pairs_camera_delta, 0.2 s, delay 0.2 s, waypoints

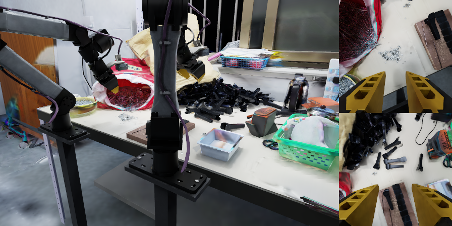R 91 -138 831, 43 70 57, 58 28 -77, 62. L -225 -96 872, 42 74 53, 50 29 -81, 35. Camera 337, 0 -94 -33

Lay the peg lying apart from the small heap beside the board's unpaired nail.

R: position x=-40 y=+34 z=+111 rotation rx=+3.4 ry=+7.2 rz=+0.2 grip=-17 | L: position x=-16 y=-3 z=+1 rotation rx=-0.1 ry=+1.1 rz=-0.5 grip=+1
